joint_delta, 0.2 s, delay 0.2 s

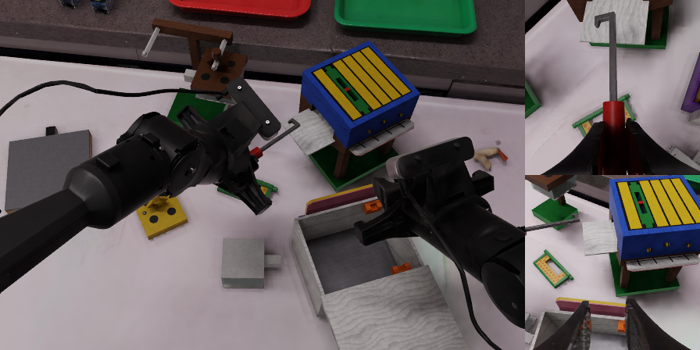R joints 31 74 -46 -4 11 6, 325 -99 222, 71 42 -57, 50 -87 -1, 23. L joints -31 94 -67 1 30 17, 370 79 168, 53 -27 -81, -68 -70 -21, 14. Camera 2 15 752, 51 6 -86, 11 -99 0

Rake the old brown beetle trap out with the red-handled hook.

R500500500500500500501 L478562473568460539486
